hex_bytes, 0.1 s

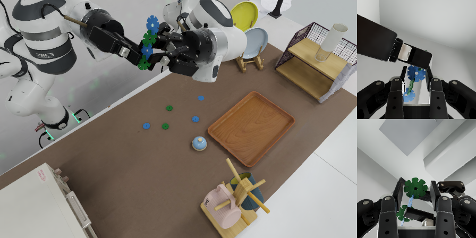R -73 321 352, 69 -5 -72, 53 72 45, 42. L -58 302 359, -66 -44 -61, 54 28 -79, 32. Camera 957, 0 83 55, 100 1 0

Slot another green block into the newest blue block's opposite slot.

800800800800800800852800800800800800800FF0
